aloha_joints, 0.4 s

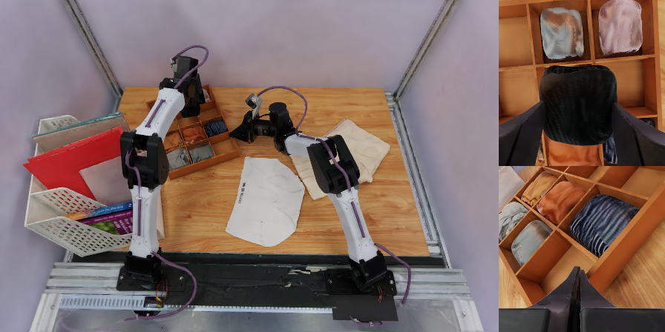R joints 27 144 99 31 -47 17, 492 88 66, 25 95 -17, 84 -30 -46, 0. L joints -10 133 124 -40 -20 -19, 585 248 129, 67 22 -71, 29 -96 -2, 58. Camera -173 6 958, 51 2 -86, 2 -100 -1
[-0.178, 2.319, 2.173, -0.690, -0.345, -0.329, 0.67, 0.464, 2.505, 1.722, 0.537, -0.829, 0.302, 0.00]

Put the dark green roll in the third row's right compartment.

[-0.272, 2.486, 2.487, -0.767, -0.410, -0.358, 0.55, 0.469, 2.512, 1.715, 0.498, -0.802, 0.283, 0.00]
